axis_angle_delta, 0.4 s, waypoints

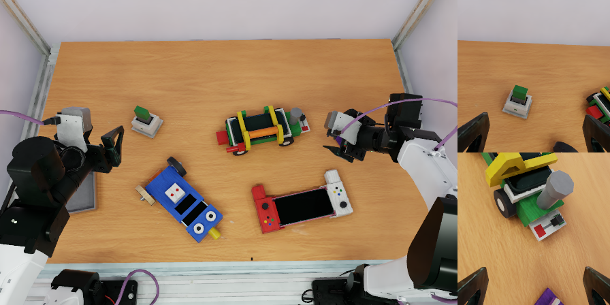R 378 -276 114, 48 53 -70, 88 -33 34, 72. L 316 249 258, 89 -24 -38, -19 -97 17, 71. Camera 0 -3 863, 40 -1 -92, -1 -100 1

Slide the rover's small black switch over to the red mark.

right position: 2.6 1.1 -1.6; rotation: -0.49 -0.06 0.87 14.5; gripper: 7.1
left position: 5.5 -0.6 -3.8; rotation: 0.65 -0.14 -0.74 6.7; gripper: 6.5
